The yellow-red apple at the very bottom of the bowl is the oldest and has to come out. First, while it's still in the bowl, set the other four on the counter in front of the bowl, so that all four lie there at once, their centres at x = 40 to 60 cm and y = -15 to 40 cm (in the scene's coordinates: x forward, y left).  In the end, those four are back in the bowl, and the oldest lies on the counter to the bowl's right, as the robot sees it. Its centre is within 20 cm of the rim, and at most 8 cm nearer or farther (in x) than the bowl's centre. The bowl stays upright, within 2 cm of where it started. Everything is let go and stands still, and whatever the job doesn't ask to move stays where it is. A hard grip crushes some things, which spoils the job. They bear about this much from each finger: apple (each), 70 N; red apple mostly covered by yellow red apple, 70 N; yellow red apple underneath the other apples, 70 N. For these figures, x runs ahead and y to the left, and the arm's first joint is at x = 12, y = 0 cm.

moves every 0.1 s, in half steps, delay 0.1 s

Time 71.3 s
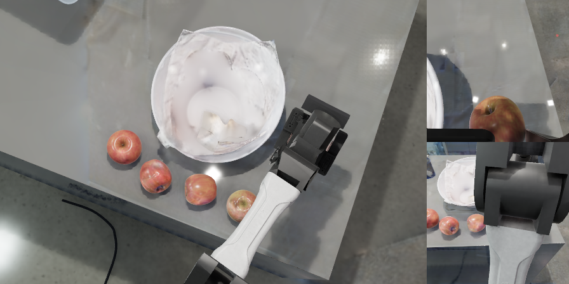C576 R555799326530583547586498449071

R523544506497516508490
R519520506500514504490
R516514504500510502490
R512512501498508502490
R512514501498506502490
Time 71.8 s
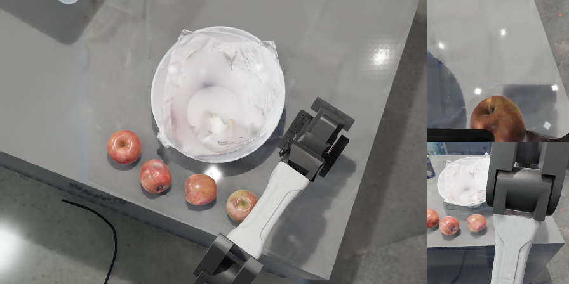C576 R558809328527587542583501444071

R510514497496504502490
R507512493496504502490
R507506493496504502490
R507500493
R507500493498504500490
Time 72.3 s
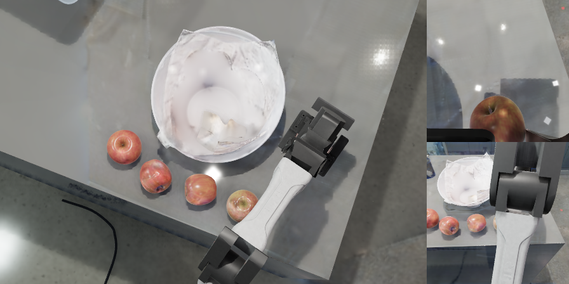C576 R558815328525589539582501443071

R507500491498504500490
R505502491496504500490
R505498493
R505492493
R505488493
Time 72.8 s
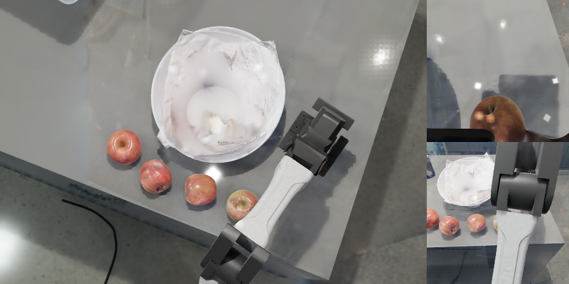C576 R558817328525590537582501443071

R505486493
R505486493
R506486495
R506486495
R504488498
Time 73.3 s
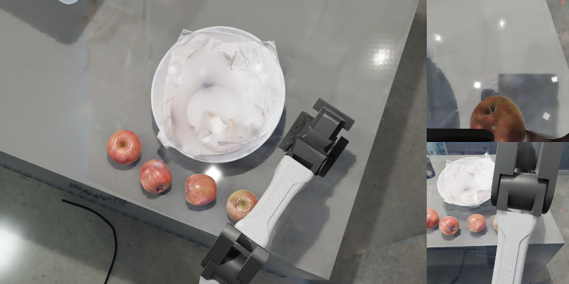C576 R558817327525590536581501442071

R502490498
R500490500
R498490500
R498490500
R498492500
R498492500
R498492500
R498492500
R500492500
R498494500
hold
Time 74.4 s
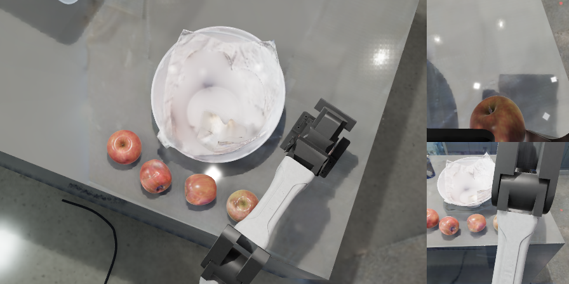C576 R559815327526589536581500441071

hold
R498506500
R498506500
R498506500
R500506500
R498504500
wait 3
R500504500500498502514
hold
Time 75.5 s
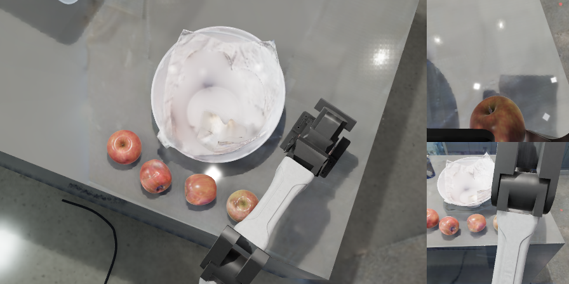C576 R559815327526589536581500441071

hold
hold
hold
hold
R493480491
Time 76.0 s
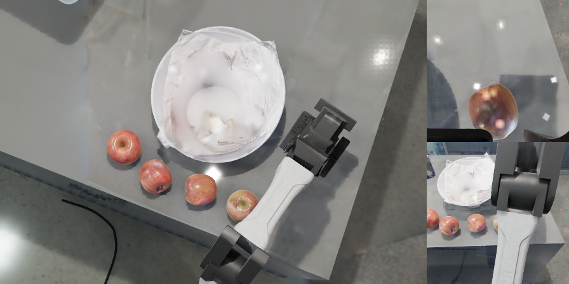C576 R559815327526589537581500442073

R484458481
R460432458
R438414436498496502500
R423424425496496502500
R423446429494494503500
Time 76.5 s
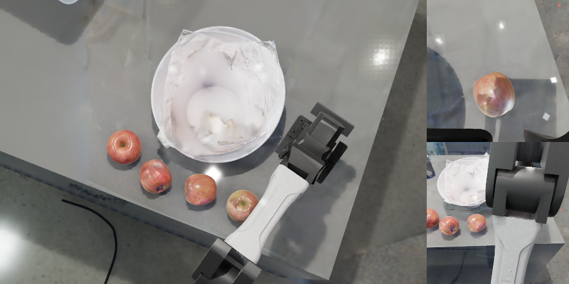C576 R553803319527589538581501442073

R423474433492494505500
R441500455489494507500
R441508455489494507500
R439506452490494505500
R426500437490492505500
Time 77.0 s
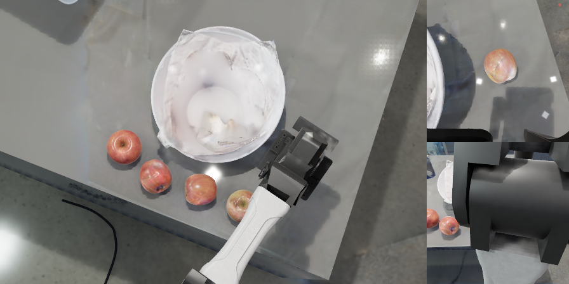C576 R542798309524590537583501444073

R444492457494494503500
R446492459496492500500
R443504455496492502500
R437516446492492505500
R448512459494492503500
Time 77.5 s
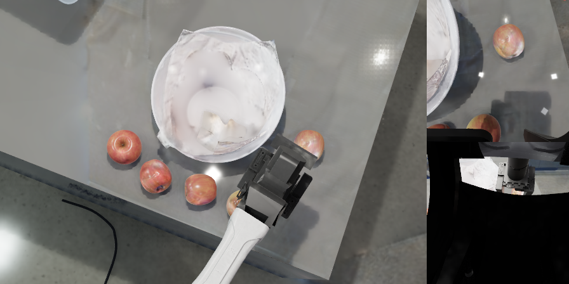C576 R532796300522590537585501447073

R457510472496492502500
R462516476496492502500
R466520477496494502500
R470520483496494500500
R475516488498494500500
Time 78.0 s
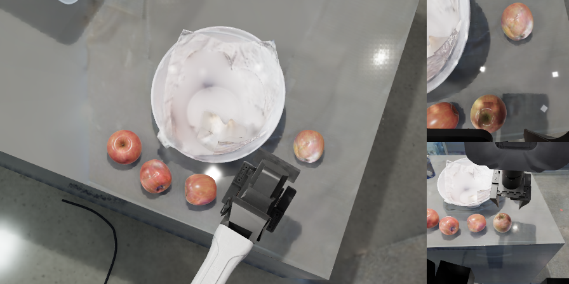C576 R524798293520591536586501450073

R484510496
R488514497
R490518499
R490524499
R488526499
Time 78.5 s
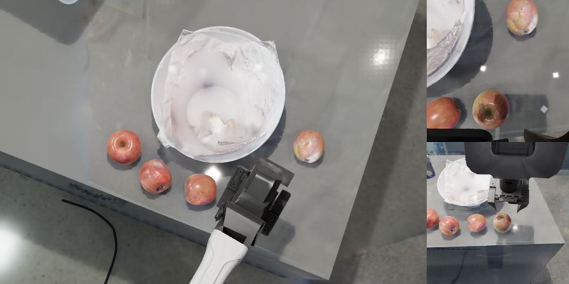C576 R522799292520591536587501451073

R490518501
R492512501
R494506503
R496506502
R494508501
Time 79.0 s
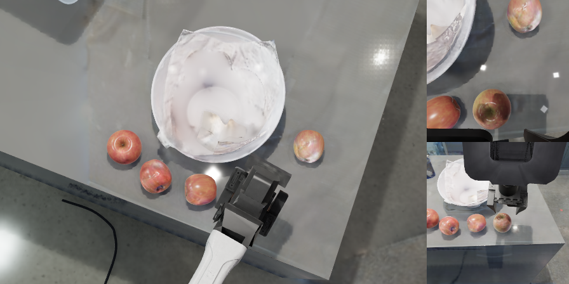C576 R521801292519591537587501451073

R494508499
R494508499
R498504498
hold
hold
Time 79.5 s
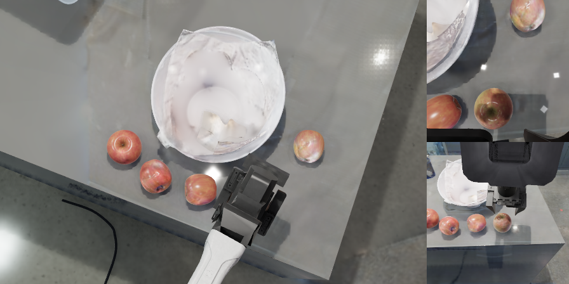C576 R521802292519591536588501452073

hold
R496504496
R493506493
R487516487
R485522487
R490538497
R499546508
R505536514
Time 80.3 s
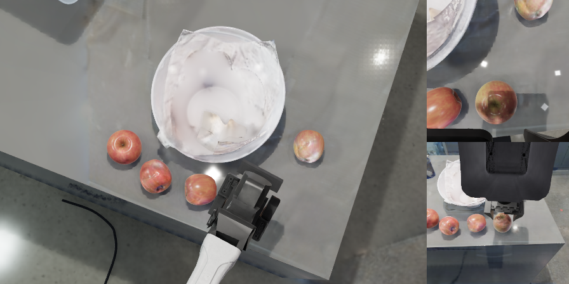C576 R517808289517592535588502453073

R512532521
R514532525
R514538521
R511540515
R509534511
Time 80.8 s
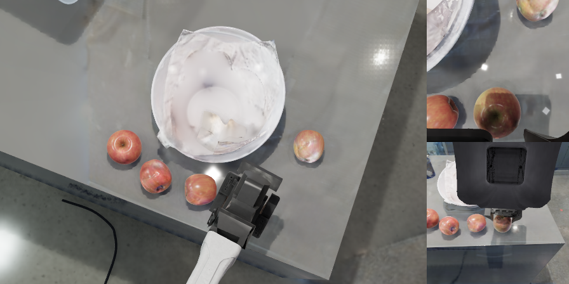C576 R518813292518591537588502452073

R509524509
R507524507
R507526507
R507530505
R507532505
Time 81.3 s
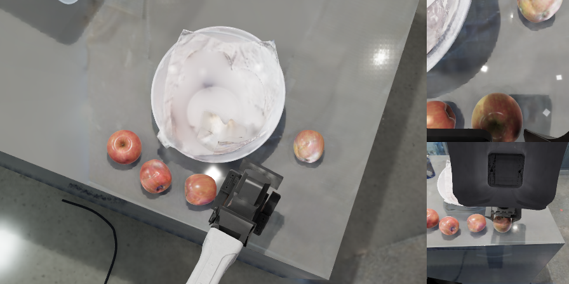C576 R519815294519590538588502452073

R504524504
R504520502
R504516500
R502514498
R502516498
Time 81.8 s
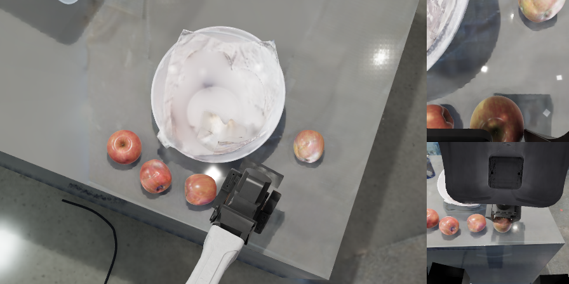C576 R520816295519590538588502452073

R502516496494500501500
R502514496
R502510496
R502508496
R502506496
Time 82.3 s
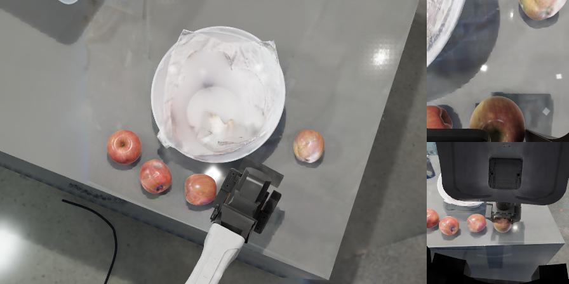C576 R520818295519591537588501452075

R502504498
R500504498
R500504498
R500502496
R500502498
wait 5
R500502498498500500480
R500502498498500500480
R502502498498500500481
R502502496498500500482
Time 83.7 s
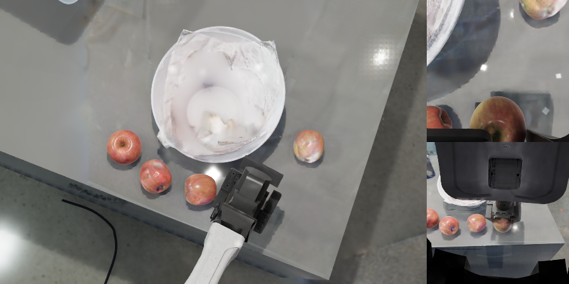C576 R520818295519591537588501452073

R502502496500500500482
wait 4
R498472498
R498440500
R499396506502498500490
R502352520510496497490
R504324542523494490490
R501362532523496492490
R491364527525494492490
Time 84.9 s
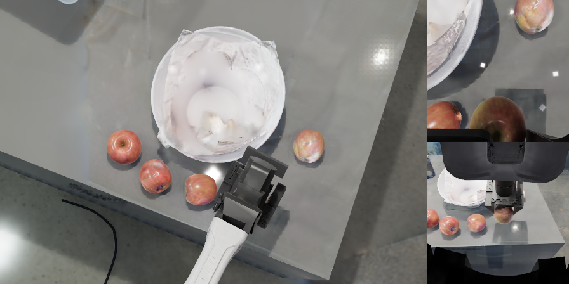C576 R521800298520591537589500454073

R485360536531492489490
R485334558543490484490
R491356557543490484490
R491358569545490484490
R488362582545488484490
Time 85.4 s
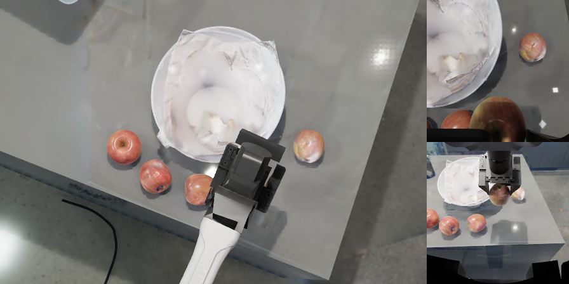C576 R520785305522586547591500458073

R487368598543486486490
R486382608539486488490
R488404604531486493490
R493426573526490496490
R489436571524490496490
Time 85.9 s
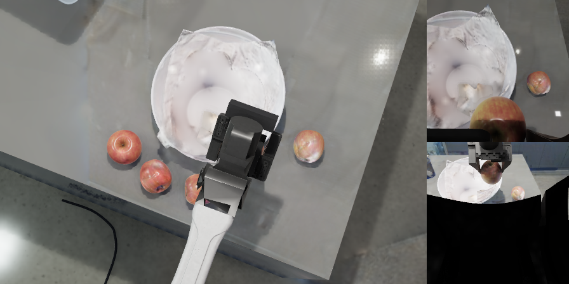C576 R518772323522578559594499465073

R485438576522490498490
R483434598524488498490
R484436580524490498490
R483452570522490498490
R482464566520492498490
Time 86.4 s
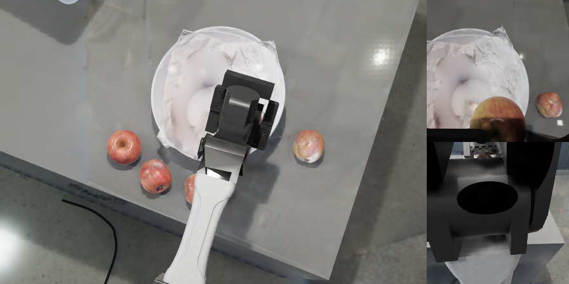C576 R517773335520577561595499470073

R484470586520490498490
R485464572522492498490
R486478564522492500490
R487486557522494500490
R491496569524494498490
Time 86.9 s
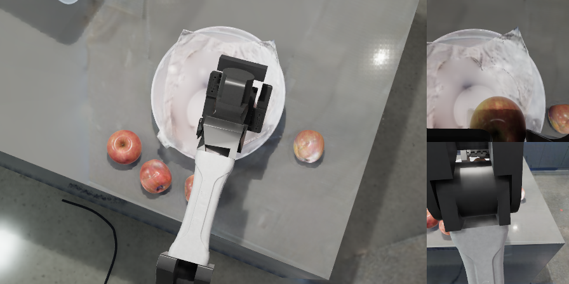C576 R515779345518578560596499473073

R490492563524494500490
R487510555520494500490
R491516549518494500490
R493520553518494500490
R493500551520494500490
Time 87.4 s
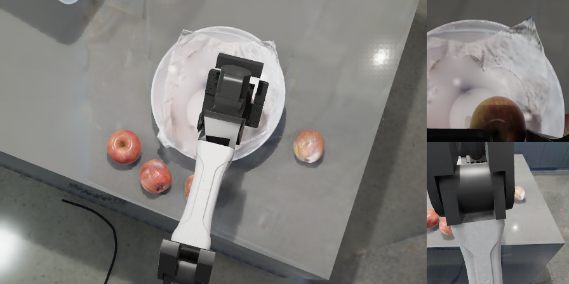C576 R514793351516579559597499475073

R493506549516494502490
R490506543512496503490
R490502543512496503490
R490502539510496503490
R489490537510496503490
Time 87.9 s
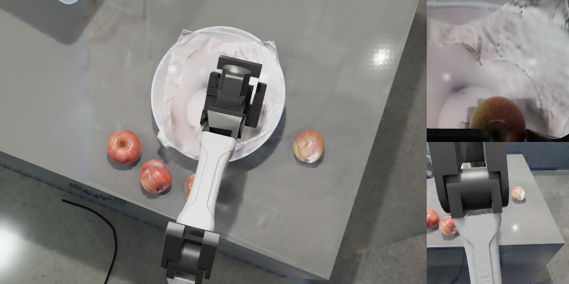C576 R514807353514584552597498476073

R491476537514496503490
R493456537518496502490
R497458532516498502490
R499462532516498502490
R497466530514498501490
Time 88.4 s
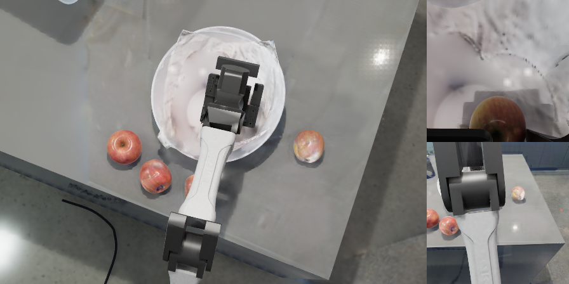C576 R513811354513585551597499477073

R496470526512498501490
R498474526512498501490
R500480526510500501490
R500482524510500501490
R500482524510500501490
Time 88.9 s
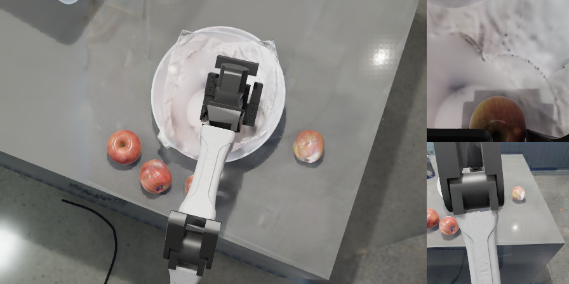C576 R513812355512585550597499477073

R502482522510500501490
R502480522510500501490
R500482522510500501490
R500480522510500501490
R500480522510500501490
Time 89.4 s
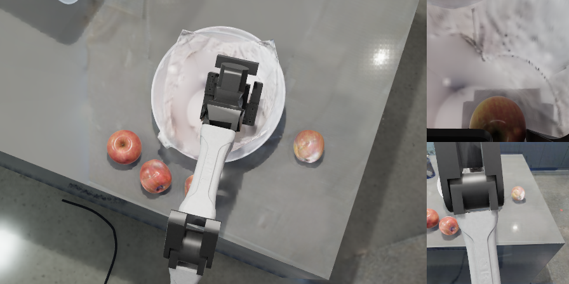C576 R513812355512585550597499477073

R500482520510500501490
R500482516508500501490
R499482514508500501490
R499484514508500501490
R499484510508500501490
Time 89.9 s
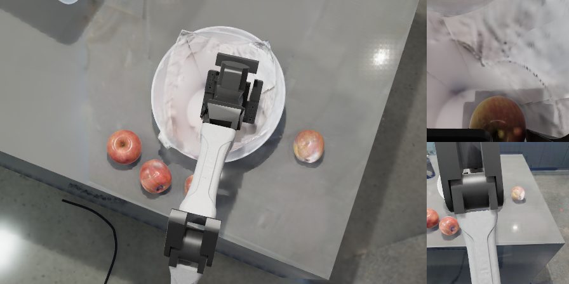C576 R513812356512585552597500478073

R499484508506500501490
R498486504
R498488500
R498490498
R500490498
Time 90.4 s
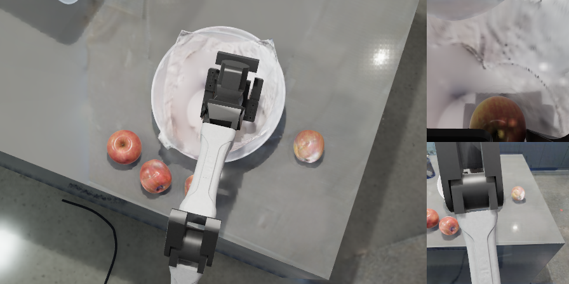C576 R513811358512584553597501478073

R500490498
R500490498
R498490498
R500490498
R500490498
R500492498
R500492498
R500492498
R500492498
R500492498
R500492498
R500492498
R500492498
R500494498
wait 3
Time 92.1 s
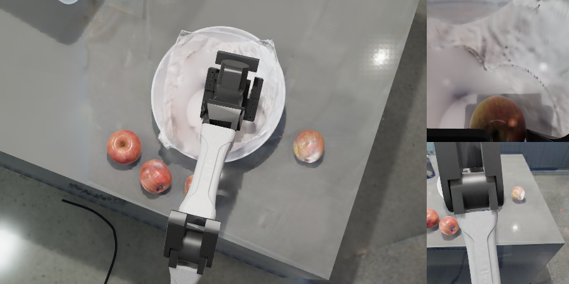C576 R513810358512583554597501478073

R500504498
R500504500
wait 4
R500502502500500500514
hold
hold
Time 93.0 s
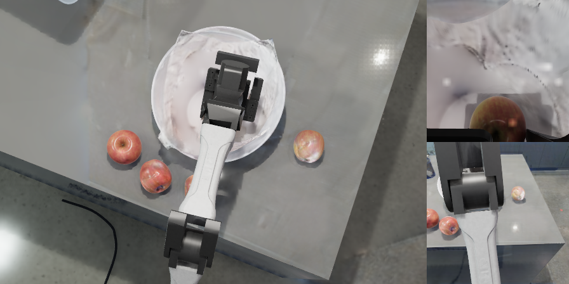C576 R513810357512583554597501478074

hold
hold
R500510496
R495488486
R492462477496498500500
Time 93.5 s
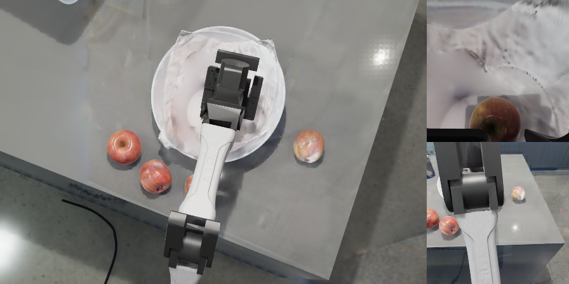C576 R513808358512583555597501478075

R480426454494496499500
R470392435492492497500
R455382410490488497500
R438392395487482495500
R429436392482478496500
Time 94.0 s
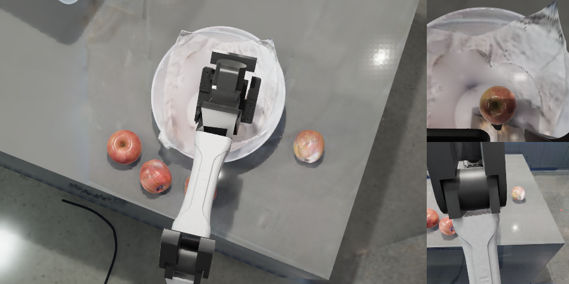C576 R508788349511582557598500481075

R430484394476478496500
R438520401472478497500
R461540425472484497500
R461538429476484496500
R455530430480482496500
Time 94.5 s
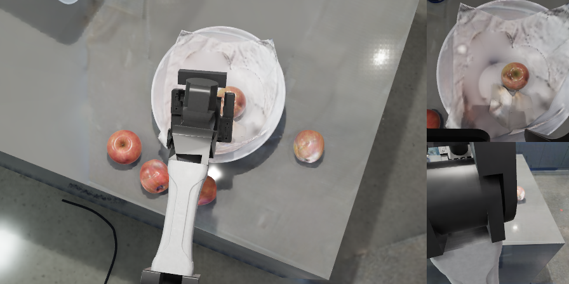C576 R496782335506585552600497492075

R444526419482478496500
R454516438487482495500
R456524440487480495500
R456536440487480495500
R449548431485476493500
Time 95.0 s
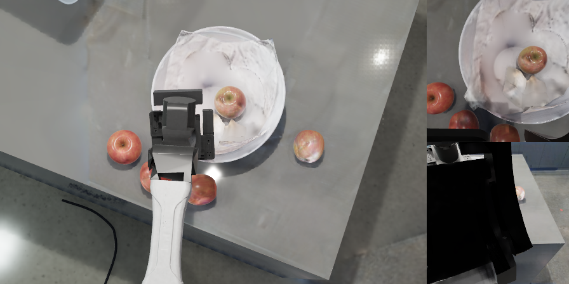C576 R486783322502588547600496504075

R457540448487480495500
R458542458491480495500
R460548460493480495500
R455558452491478495500
R462550461491482495500
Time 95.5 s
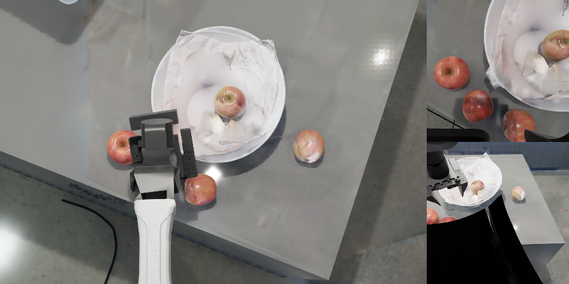C576 R475790311497591542598495518075

R472546477496484496500
R481544488500488496500
R485546487498490496500
R485542489498490496500
R487536493498492496500
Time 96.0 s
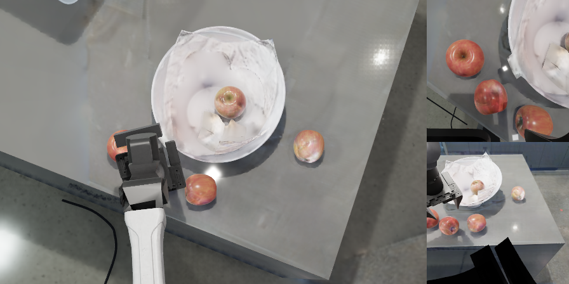C576 R470797308494591541597495525075

R491534495498494496500
R496532496498494496500
R498534496498496496500
R498534496498496496500
R497534494496496496500
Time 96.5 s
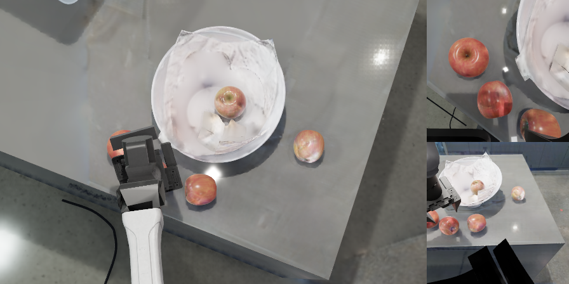C576 R468800308493591541596495526075

R499528494496496496500
R501524494496496496500
R501524494496498496500
R503524492494498497500
R503524490494498497500
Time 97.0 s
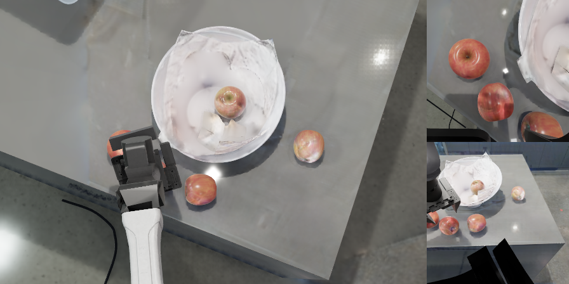C576 R468800309493590542596495527075

R503524490494498497500
R503520490494498497500
R501514494
R500508498
R502506500
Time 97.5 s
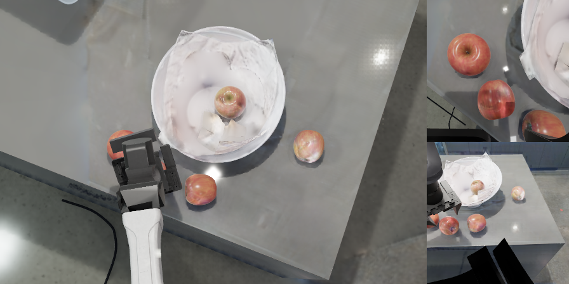C576 R468802307493591541596495528075

R502506500
R502506500
R502506500
R502506500
R500504500
